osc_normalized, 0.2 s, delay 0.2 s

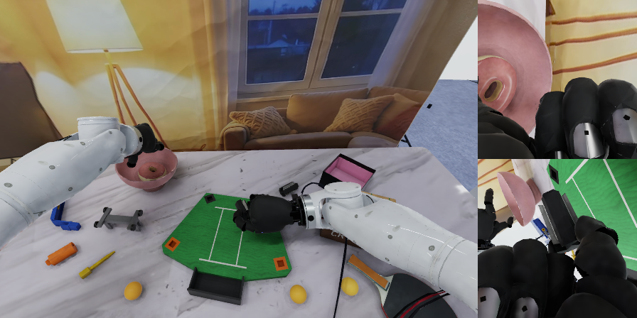R 484 -22 107, 48 49 -73, 3 -84 -55, 29, tips -57 -110 191, -45 -149 201, -50 -116 104, -25 -109 113, -14 -106 107. L 699 325 161, 32 56 -76, 87 -49 0, 85, tips -54 87 212, -40 192 218, -23 116 122, -2 110 119, 11 106 111. Camera 164 -9 619, 72 1 -69, 0 -100 -2

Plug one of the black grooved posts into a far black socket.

[0.053, 0.050, 0.009, 0.075, 0.144, -0.151, 1.00, 0.000, 0.000, 0.000, 0.000, 0.000, 0.000, 0.000, 0.000, 0.000, 0.000, 0.000, 0.000, 0.000, 0.000, 0.000, 0.000, 0.000, 0.000, 0.000, 0.000, 0.000, -0.84, 0.000, 0.000, 0.000, 0.000, 0.000, 0.000, 0.000, 0.000, 0.000, 0.000, 0.000, 0.000, 0.000, 0.000, 0.000]
